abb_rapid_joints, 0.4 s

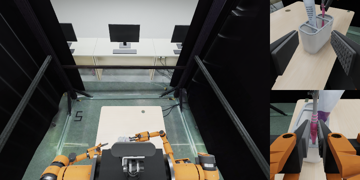R joints 114 -89 -95 -44 67 77 -108, 371 -2 148, -1 88 -48, 100 1 -1, 11. L joints -56 -68 103 -108 -88 39 93, 293 217 184, 45 -80 -40, -87 -49 0, 48. Camera -82 11 1491, 63 -4 -77, -2 -100 3
T_ROB_R: MoveAbsJ [113.7,-88.8,-95.5,-44.1,67.2,77.2,-108.4], vmax, fine, tool0;
T_ROB_R: g_MoveTo 10.9;
T_ROB_L: MoveAbsJ [-56.3,-68.2,102.6,-108.0,-88.0,38.8,93.0], vmax, fine, tool0;
T_ROB_L: g_MoveTo 48.0;

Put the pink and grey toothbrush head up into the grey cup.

T_ROB_R: MoveAbsJ [114.4,-89.0,-95.2,-40.3,68.0,76.2,-111.4], vmax, fine, tool0;
T_ROB_R: g_MoveTo 0.0;
T_ROB_L: MoveAbsJ [-56.8,-68.1,102.6,-107.8,-88.2,39.0,92.9], vmax, fine, tool0;
T_ROB_L: g_MoveTo 48.9;
